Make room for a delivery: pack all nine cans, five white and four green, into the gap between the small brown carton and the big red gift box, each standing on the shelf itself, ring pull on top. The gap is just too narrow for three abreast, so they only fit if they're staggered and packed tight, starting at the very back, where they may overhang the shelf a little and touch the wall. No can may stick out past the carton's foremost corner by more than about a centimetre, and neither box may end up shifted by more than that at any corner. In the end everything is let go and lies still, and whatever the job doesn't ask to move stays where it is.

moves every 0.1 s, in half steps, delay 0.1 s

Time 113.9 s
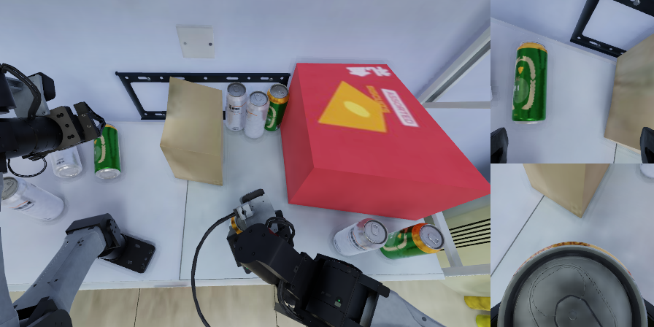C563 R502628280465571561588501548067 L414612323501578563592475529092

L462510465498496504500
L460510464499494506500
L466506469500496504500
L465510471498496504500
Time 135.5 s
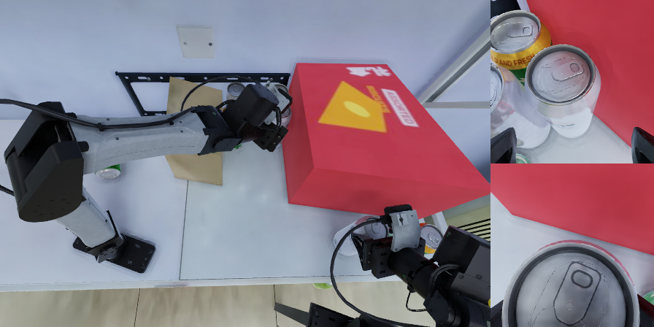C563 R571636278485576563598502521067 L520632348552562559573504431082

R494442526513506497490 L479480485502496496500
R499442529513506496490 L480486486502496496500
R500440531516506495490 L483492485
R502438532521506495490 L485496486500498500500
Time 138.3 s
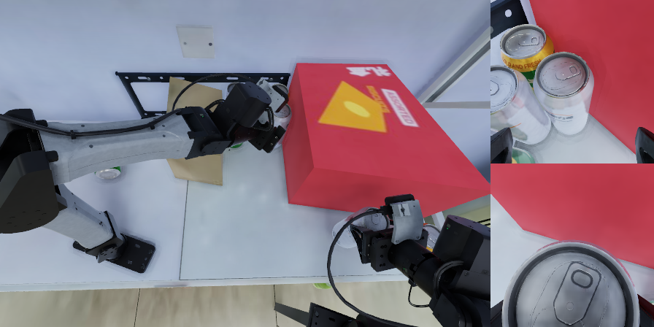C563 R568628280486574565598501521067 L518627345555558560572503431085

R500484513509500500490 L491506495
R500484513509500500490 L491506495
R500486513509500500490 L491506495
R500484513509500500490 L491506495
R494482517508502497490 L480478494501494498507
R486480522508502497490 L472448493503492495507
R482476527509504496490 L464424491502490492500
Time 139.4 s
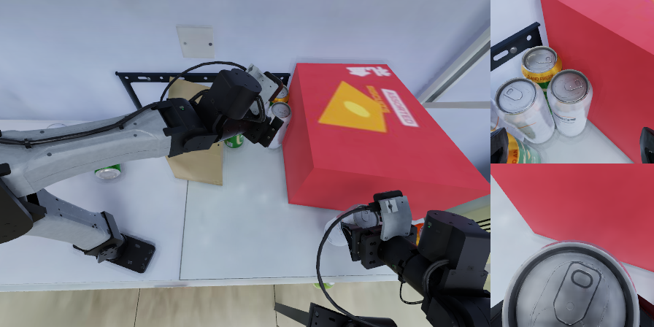C563 R561627282484575564597501524067 L513614343557554562574499433091

R479472537512516499490 L433472499483484503500
R474472538513518500490 L429484498479484505500
R463476537513518500490 L423498497476484508500
R449474539513516500490 L410502501473480509500
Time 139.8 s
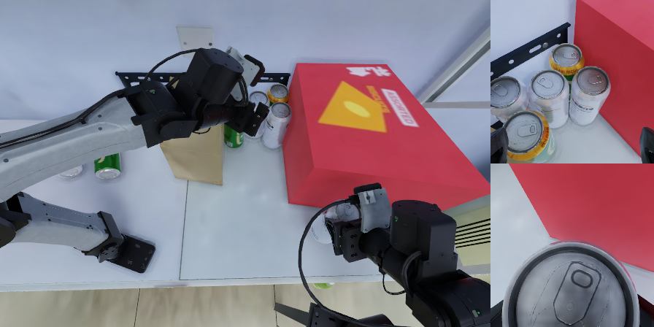C563 R553628284483577562597501524067 L503608344552558563580495440091

R438474542515518501490 L403500497471480508500
R439474545518522500490 L403500493471480508500
R439474545521524499490 L406504490470482507500
R441472551522528500490 L405512488469484509500
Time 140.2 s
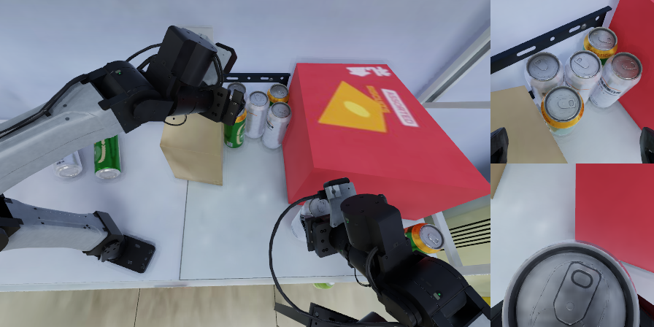C563 R539629286482578560596501527067 L489606346543566562586491450091

R443470559523532498490 L404516487470484510500
R444466566525534499490 L407516484470486510500
R451466578527534500490 L408516482470486510500
R458466586528536498490 L407514484471486508500
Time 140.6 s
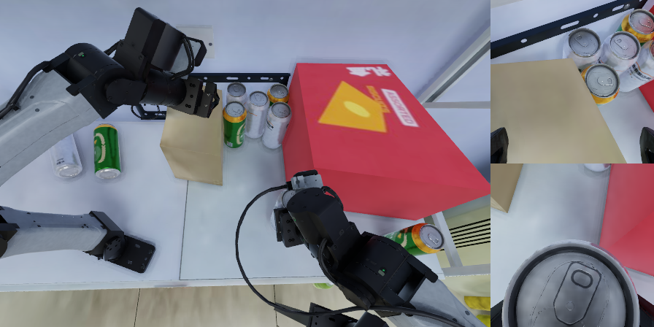C563 R526629291486578561598500522067 L474607346535574557591487461091

R467468591526536498490 L410516483471486508500
R472474595524530497490 L412524484469486509500
R477478598519524498490 L418532485468488510500
R482482601517522497490 L418538490465488511500
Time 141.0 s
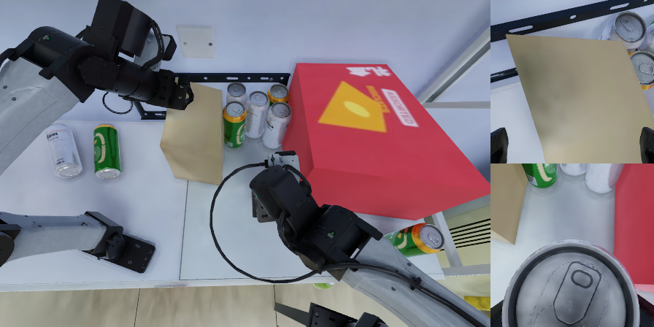C563 R516630302492576565599499513067 L459608347527581552595485474091

R497480577517518497490 L446536488470494510500
R503480578516516499490 L446536488471494508500
R506480581514514498490 L438532484471492508500
R501480599513512497490 L424530486470488507500
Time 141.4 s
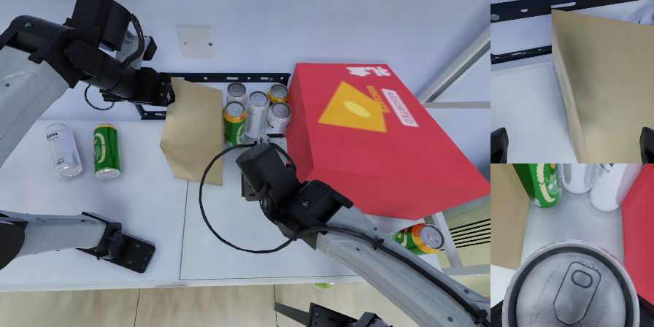C563 R512630313494575565600500508067 L448612347521587544597485483091

R502484606513510497490 L416536489469484509500
R504486603513506497490 L418544485465486507500
R505486597513504497490 L422546485466488505500
R505490583513502497490 L424548486465488507500
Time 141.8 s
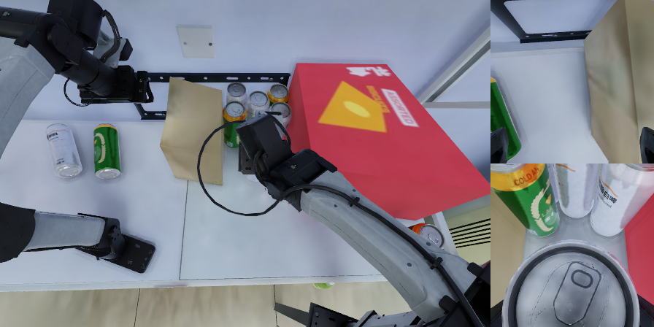C563 R511631327496575566600502504067 L434616348513592536599487497091

R504494572513502497490 L427550485467488508500
R503498560510502498490 L425552484466488510500
R505492547511502497490 L443540484471492508500
R510484534513504496490 L443544484470490507500
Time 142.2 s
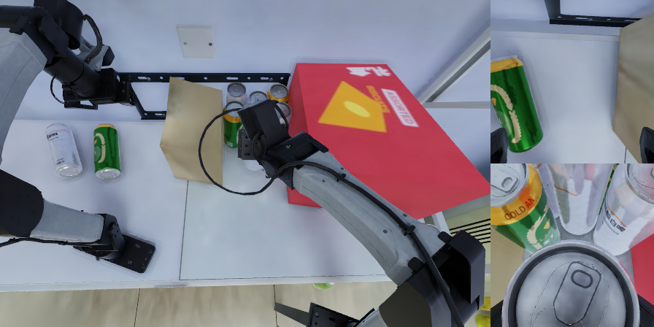C563 R510634336494576565600503505067 L422622348508596526599489508091

R515478523514506494490 L437546486470488507500
R519476521515508492490 L425552484467484508500
R519476521515508492490 L421558484465484507500
R519476521515508492490 L427554485465484507500
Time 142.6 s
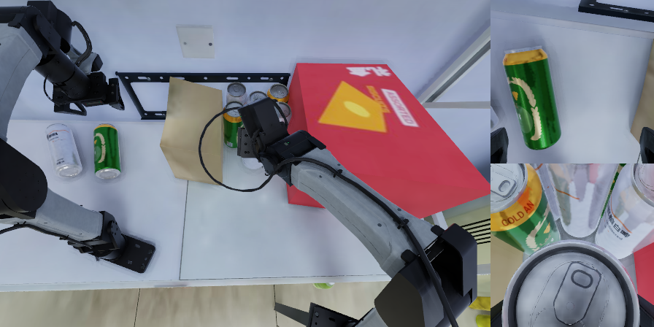C563 R510635338494576565600503505067 L412629349505599516598492517091

R519476521515508492490 L436548485468486506500
R519476521515508492490 L456532484473492504500
R519476521513508491490 L470534480477494502500
R518478518513508493490 L479534480479496501500
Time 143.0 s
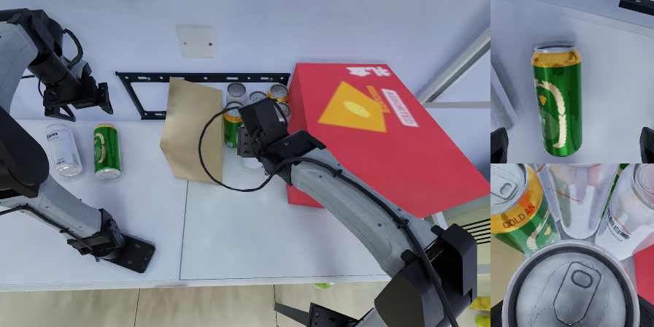C563 R510635338494575565600503506067 L403635350502600507597496526091

R519480516511508492490 L481540479479494501500
R519480516511508492490 L483542476478494500500
R519480516511508492490 L486544475479496501500
R519480516511508492490 L489540474479496501500
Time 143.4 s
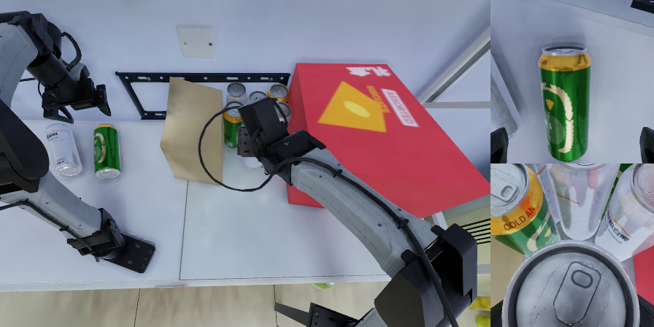C563 R510635338494575566600503506067 L400638350502600505596497528091

R519482516511508492490 L493528474482498500500
R518484514510508494490 L494514477486500502500
R512488511509506496490 L495506475488500501500
R510490507506504496490 L498504474488500501500
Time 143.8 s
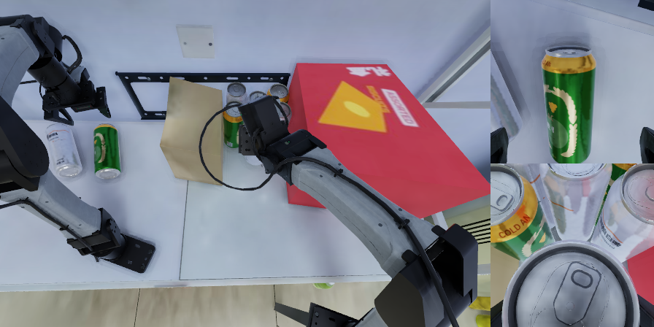C563 R511634339497574567600501504067 L399639350501600504596498529091

R508492506505504498490 L498506474488500501500
R506492505505504498490 L498506474488500501500
R508492506505504498490 L498506474488500501500
R509492505505504498490 L498506474488500501500
R509492505 L498506474488500501500
R507492504 L498504477490500502500
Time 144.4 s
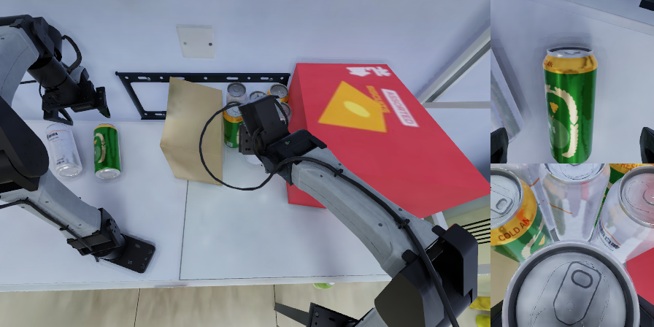C563 R511633340497573568600501504067 L399639350501600503596498529091

R509494505 L501504480491502500500
R509492505 L501502485494502499500
R509492505 L501500489
R509494505 L503500490
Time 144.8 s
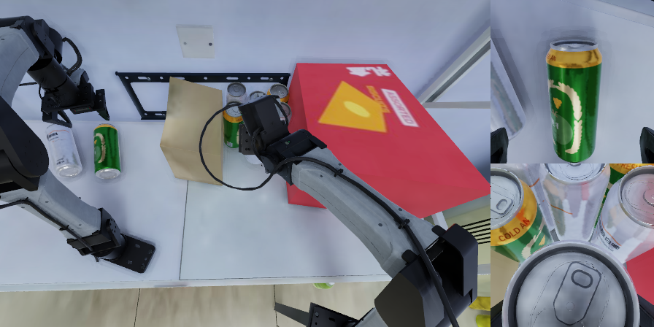C563 R511633340497573568600501504067 L399640348500600501596500528091

R509494505 L503500490
R509494505 L502500492
R509494505 L504500493
R509494505 L504500493
R507494504 L502500492
R506496501 L504500493
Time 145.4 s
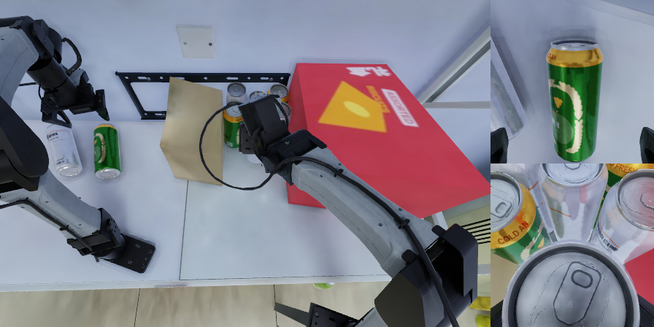C563 R512633340497572569600501503067 L399640348500600501596500528091

R504498500 L502500492
L502500492
L504500493
L504500493
L504500493
L502500492
L504500493
L504500493
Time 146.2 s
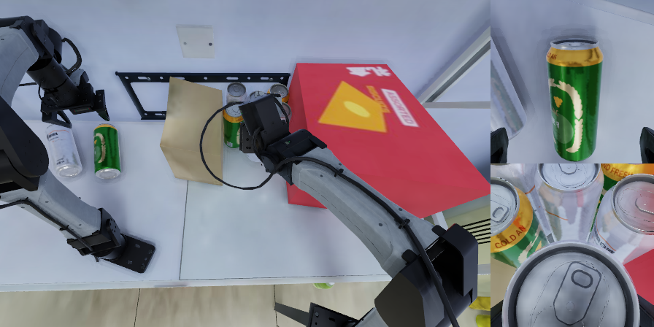C563 R512632341498572570600500502067 L399640348500600501596500528091

L503500495
L503500495
L506530492491498495500
L510560489486498493500
L512582490480498490500
L511598497482498491500
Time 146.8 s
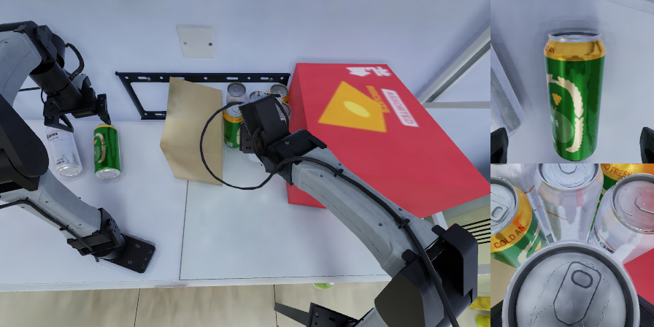C563 R512633340499572570600500502067 L399643346501600497596500528091

L508602502486498493500
L507590504491498495500
L504582509493496496500
L503582511495496497500
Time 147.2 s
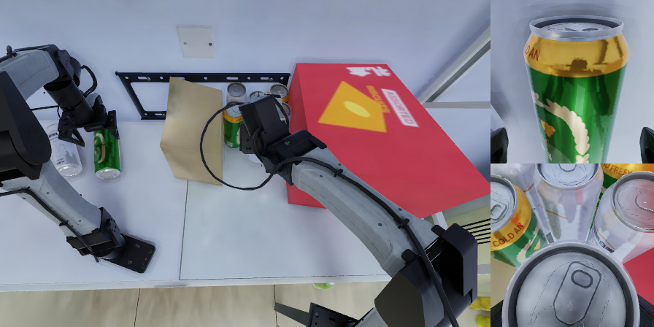C563 R512633340499572569600500502067 L400657343504599488596500528091

L504572509495496497500
L506558505495498497500
L503528513501498498500
L502506514504496500500
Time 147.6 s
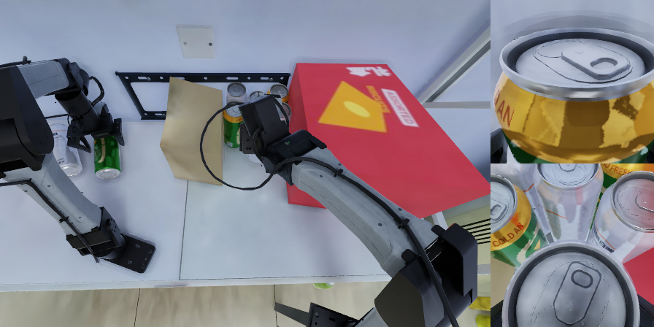C563 R512633340499572569600500502067 L400666344505599486596500529091

L504504509503496499492
L506502505501498498492
L504502505501498498495
L505502503
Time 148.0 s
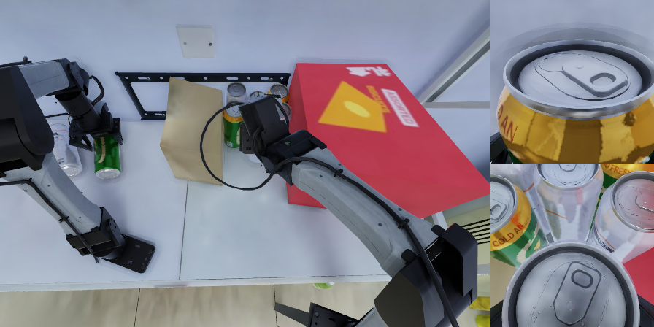C563 R512633340499572569600500502067 L399666345504599488596500529084

L505502503
L507502504
L504502502500498500460
L500502500500500500460
L498502499500500500460
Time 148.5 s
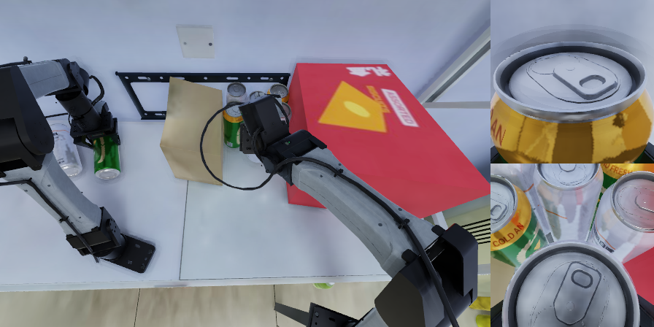C563 R512633340499572570600500502067 L400666345505599488596499529066

L500502500500500500460
L507508495495498497460
L513512488491498495490
L513482496497498496490
L513452500501500498490
L513424505507500499490
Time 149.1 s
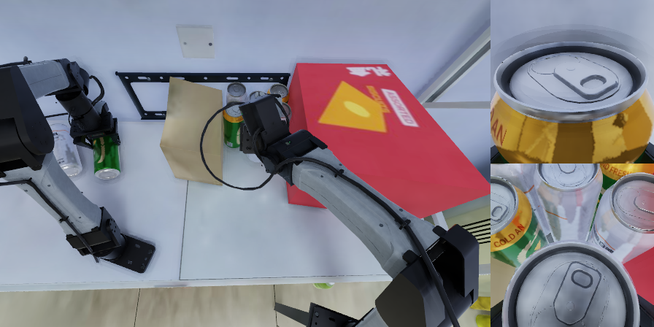C563 R512632340499572570600500502067 L400666345504599488596499529066

L512416506509498500490
R489522512497496501490 L522398509523502503490
R476542526495492502490 L531392505534504504490
R477540524495494502490 L530416499526502502490
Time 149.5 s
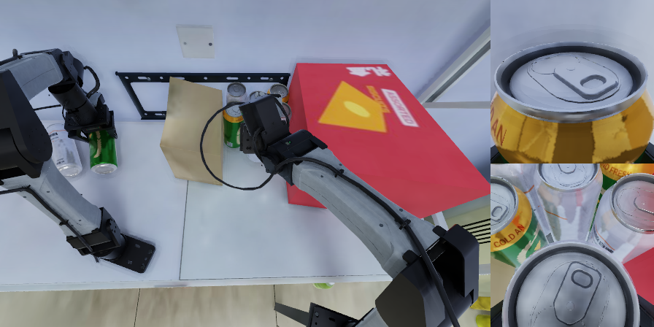C563 R512632341499572570600500502067 L400657347502600495596499527066

R473544536495494502490 L529422506532502503490
R472540546495492502490 L527430518537504503490
R474536543496494503490 L531422527546506506490
R480536535496494503490 L533406537557508507490
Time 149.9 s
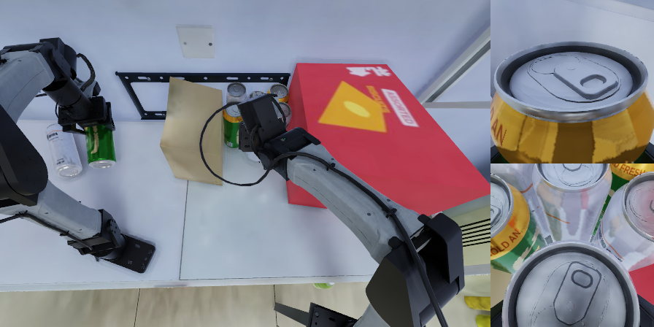C563 R511636344499572569600499503067 L404646346499600510597499524066

R484554514493494501490 L532396543563508508490
R487570504491494500490 L531396545566508507490
R486566502491494500490 L526412542556506504490
R487564500489494499490 L520426544548504502490
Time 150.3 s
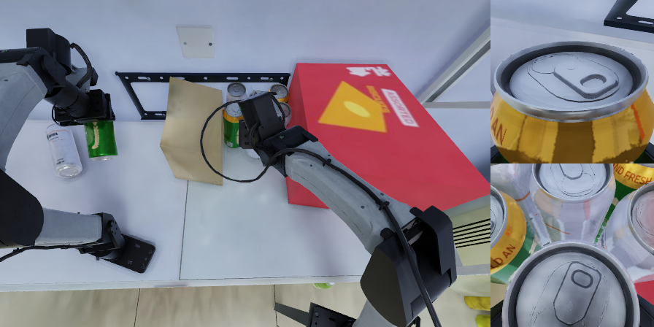C563 R512638346498572570600499504067 L408635347495594533598499518066

R487560500489496499490 L522418545552504504490
R486562502490496502490 L526402545562506507490
R489574495487496500490 L535386538571510507490
R493588487483494498490 L536374534578510506490
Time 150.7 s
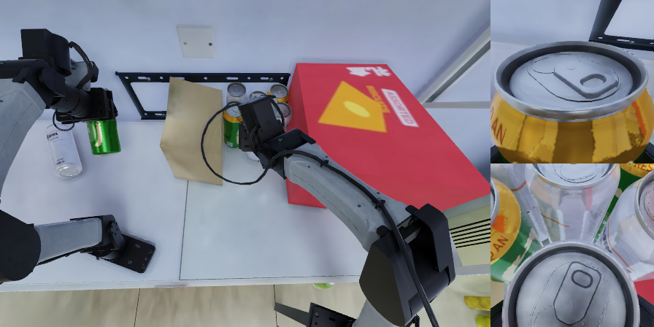C563 R512640346498572570600498504067 L412629348495588547599498514066

R495586484479496496490 L538376531579510504490
R497584479477496493490 L539378529577512503490
R501576467473496491514 L542378528576512501490
R503568459471496492509 L543372526577512499490
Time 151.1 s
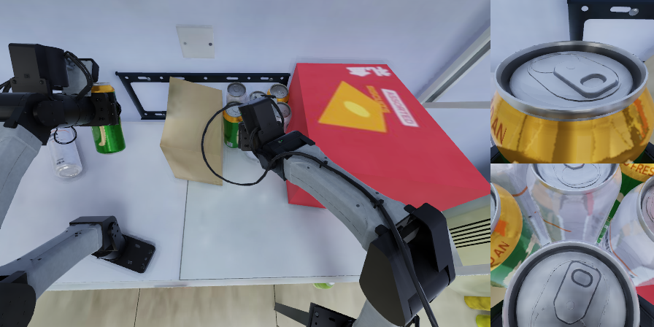C563 R511640347498570571600499504067 L419620345498574567600498505066

R499540462478496495508 L546368524580514498490
R495514466483496498500 L548362520581514496490
R495496453488498501500 L533366528571508493490
R497498445490498502500 L518368536560502492490
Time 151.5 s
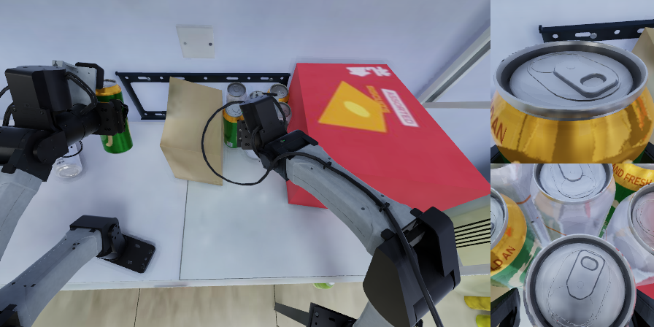C563 R511636347497568573600501504076 L426614341504560580600499495066

R499518441487500500500 L506378541551498492490
R497540445484498496509 L502388539547498492490
R496556455479498494509 L503390538544498493490
R497564458477496493506 L506390537544498493490
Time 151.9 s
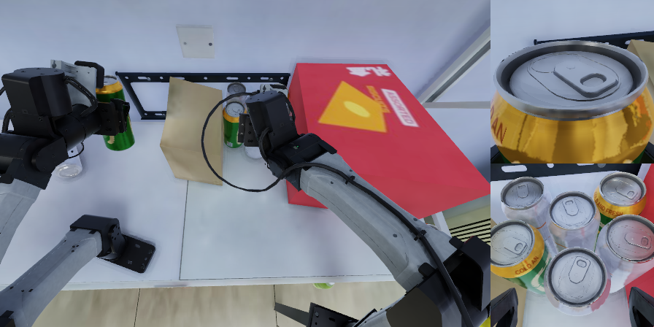C563 R512624343494562579600505503082 L427612342505556583600500494066

R497562462477496493500 L506390537544498493490
R496562460477496493500 L504390536545498491490
R494562463477496493500 L504388536545498491490
R494566463477496493500 L506388537545500491490
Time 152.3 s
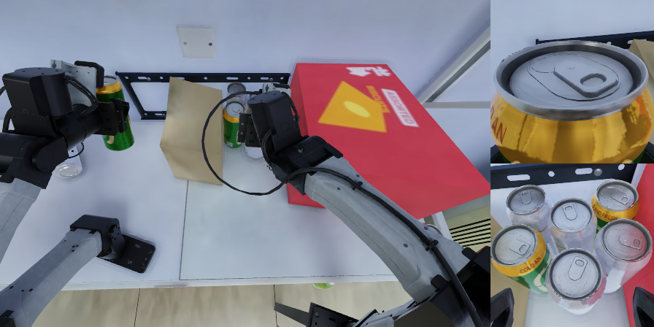C563 R512621341494559580600506503085 L426612342504556583600500495066

R494568463475496492500 L509388536545500491490
R493570465475496492500 L509388536545500491490
R492574467475496492500 L509388536545500491490
R493580470473496491500 L506388537545500491490
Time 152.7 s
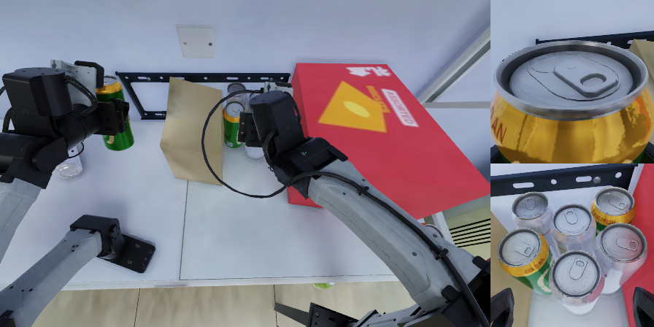C563 R512618340494558581600507503085 L426612342504556583600500495066

R492584471471496490500 L506390537545500491490
R494586472471496490500 L507392535544500493490
R493586474471496490500 L508398533542500492490
R491586473471494490500 L507400530539500493490
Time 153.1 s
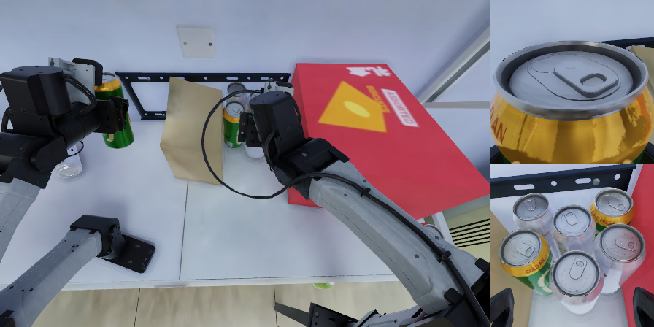C563 R513617340494557582600507503085 L426611342504554584600500495066

R491586473471494490500 L504402531539500493490
R491584473471494490500 L504402531539500493490
R491586473471494490500 L506402532539500493490
R491586473471494490500 L507402530539502493490
R491586473471494490500 L507402530539502493490
R491586473471494490500 L507402530539502493490
R491584473471494490500 L507402530539500493490
R493582474473496491500 L507402530539500493490
R495574479475496492500 L507408530538500492490
R495568484479496494500 L506418528535500493490
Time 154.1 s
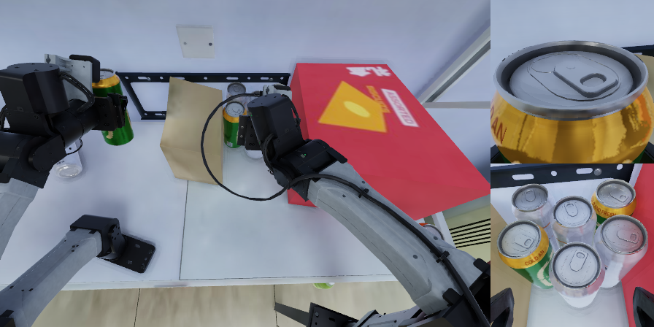C563 R512619338494560580600506503085 L427608343504552586600499495066

R494566486479496492500 L507424526532502494490
R496564487481496493500 L507426526532502494490
R496564487481496493500 L507424526531502496490
R496562487481496493500 L505426525531500496490
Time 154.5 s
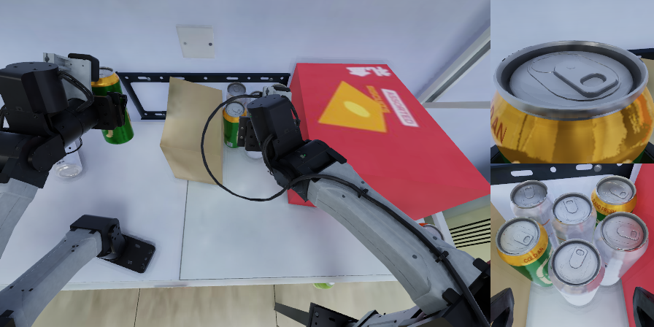C563 R512620338494561579600506503085 L427608343504551586600499495066

R493558487481496493500 L505426525531500496490
R493556487483496494500 L505426525531502496490
R493556487483496494500 L505424525532502494490
R493556487483496494500 L507426526532502494490
R495556488483496494500 L505426525531500496490
R495556488483496494500 L505426525531500496490
R495552488483496494500 L507426526531502496490
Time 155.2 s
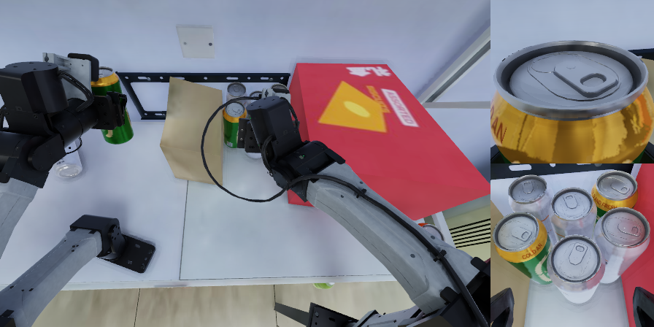C563 R512622338494561579600505503085 L426608343504551586600499496066

R496544491485498495500 L507426526532502494490
R496542491487498495500 L507426526531502496490
R496540491487498495500 L507426526531502496490
R496536491488498496500 L507426526531502496490
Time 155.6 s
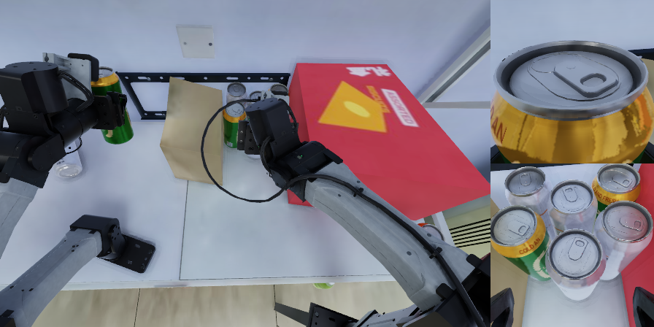C563 R512623337495563578600504503085 L426608343504551586600499496066

R496536491488498496500 L507426526531502496490
R496506487492498498507 L520416519534502495490
R495478479496500500507 L531408514534504495490
R496448473500500500500 L538404508532504494490
R498436477 L528412507530502493490
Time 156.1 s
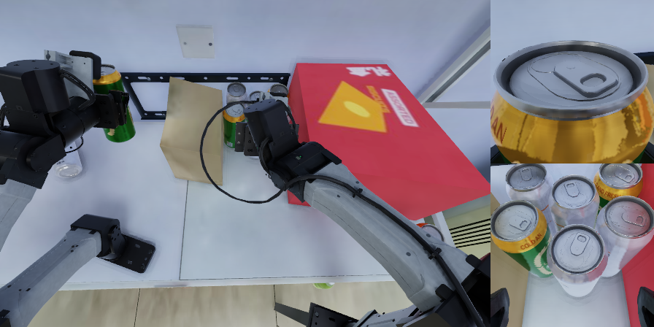C563 R511623336494564577600504504091 L429605343507549587600499493066

R506400458505502503500 L541394503541502490490
R514380437 L564378499550508485490
R536404424497500496500 L583380495554514483490
R560436423490496493500 L582382497557514477490
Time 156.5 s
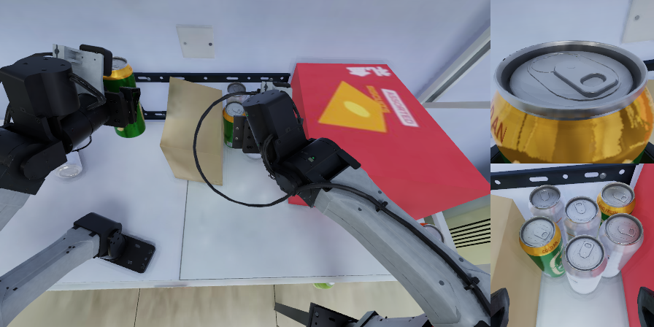C563 R510608331491560579600507506092 L440598341515542590599500484066

R568480438484496487500 L553396502549504478490
R572506447480492487500 L553414507544502480490
R575518451478490486500 L562432507539504482490
R581516447479488489500 L575444507535506484490
